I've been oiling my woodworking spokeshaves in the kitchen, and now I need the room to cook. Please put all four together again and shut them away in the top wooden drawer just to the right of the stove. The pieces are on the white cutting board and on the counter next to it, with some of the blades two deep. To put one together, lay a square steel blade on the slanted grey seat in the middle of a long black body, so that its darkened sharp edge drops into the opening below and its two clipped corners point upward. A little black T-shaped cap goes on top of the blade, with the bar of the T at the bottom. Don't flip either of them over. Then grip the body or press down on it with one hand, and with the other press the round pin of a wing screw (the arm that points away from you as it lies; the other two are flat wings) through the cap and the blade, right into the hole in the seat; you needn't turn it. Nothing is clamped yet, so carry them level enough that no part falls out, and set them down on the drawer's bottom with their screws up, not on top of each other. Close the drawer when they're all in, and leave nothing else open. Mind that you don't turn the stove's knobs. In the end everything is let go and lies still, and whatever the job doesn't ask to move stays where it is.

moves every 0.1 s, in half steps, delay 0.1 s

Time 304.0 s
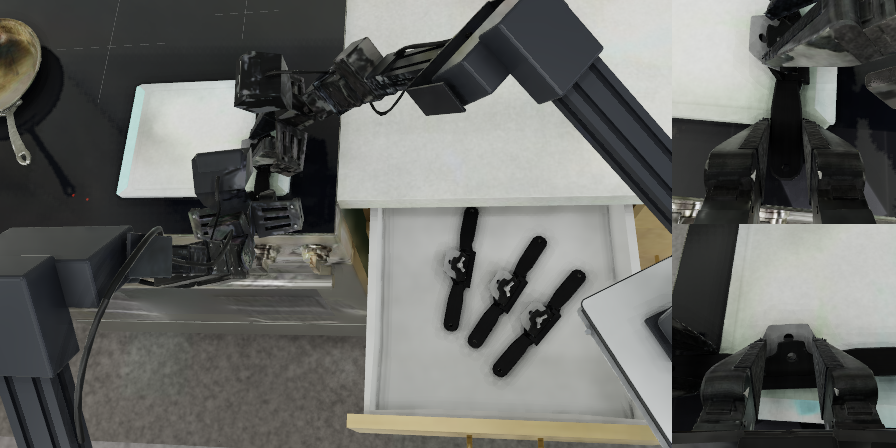C567 R432703354423564496497503600034 L438707342495569572600501505024

R579434534505518485500
R585456555506530477500
R584478557508536473500
R581488553510536474500
R580488555514536475500
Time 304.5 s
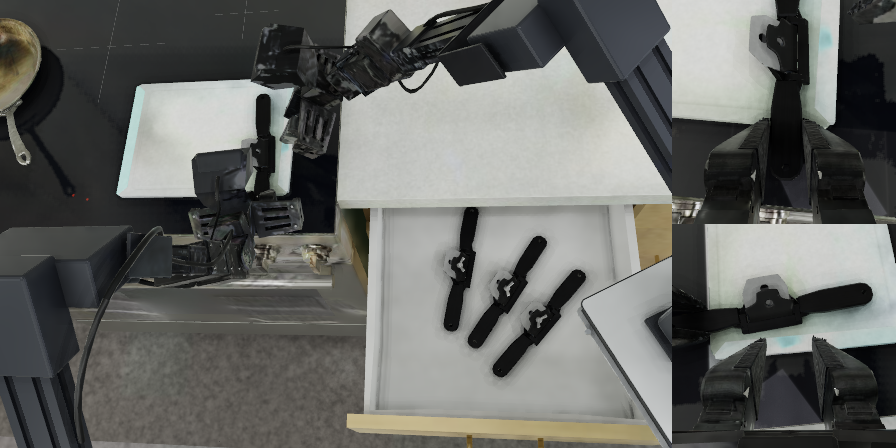C567 R448696361435575512517499599034 L438707342495569572600501505024

R582490556515536478500
R559490543511524485500
R559490543512524488500
R568492547515528487500
R558492540513524491500
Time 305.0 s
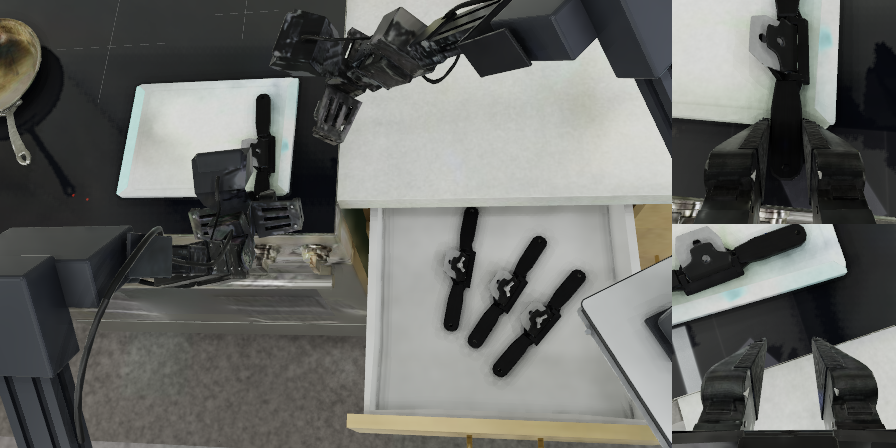C567 R462696368450581530536488592034 L438707342495569572600501505024

R563492545514528493500
R572494549519532493500
R564494543518528495500
R567494546521524499500
R572494549523522498500
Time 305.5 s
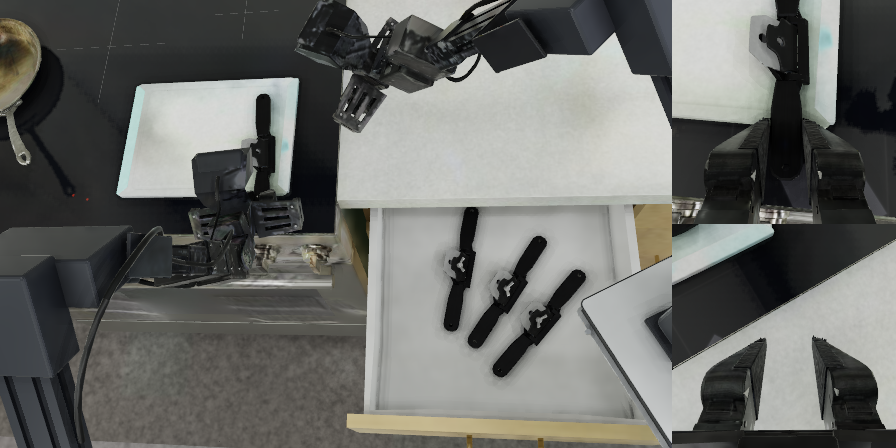C567 R474696375462580547556479580034 L438707342495569572600501505024

R568494547521518497500
R570494548522520501500
R577496549522524506500
R573498547520524505500
R577504547518524508500
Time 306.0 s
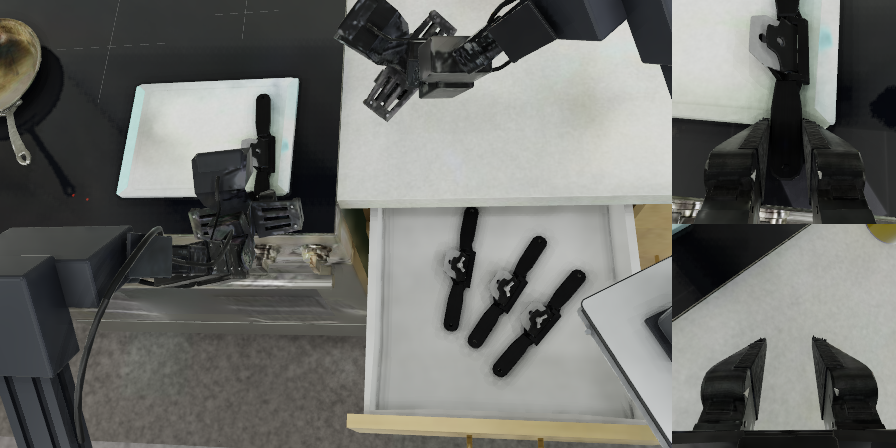C567 R487695384469570564568469566034 L438707342495569572600501505024

R579510543519522511500
R578516541517520510500
R581520540516520514500
R583520539514520517500
R576520535512516517500
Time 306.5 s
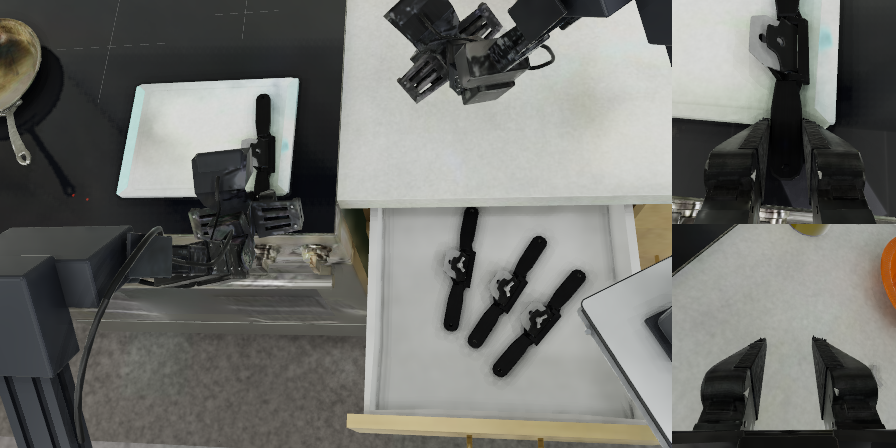C567 R501695393473558577582472550034 L438707342495569572600501505024

R578522536513516519500
R578522536513516524500
R567520527510512520500
R569520528510512522500
R563522525511510525500
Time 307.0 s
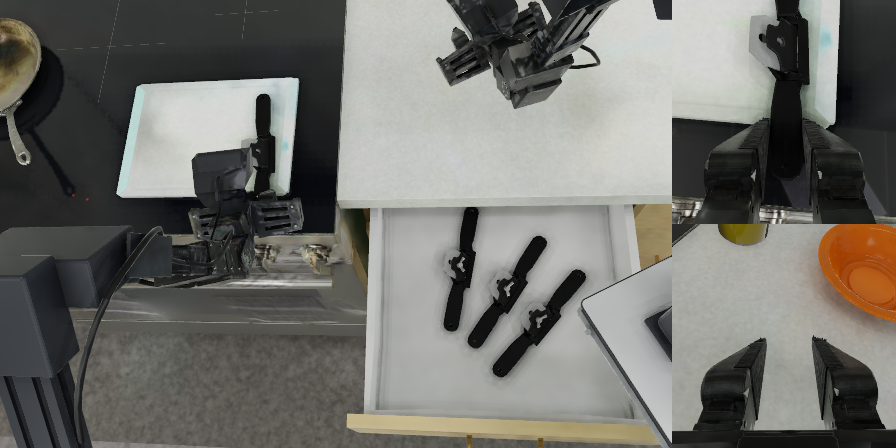C567 R514697401472546584591483539034 L438707342495569572600501505024

R560522523510510522500
R546528519507508514500
R533532515506504511500
R521534512505502509500
R521528512504502506500
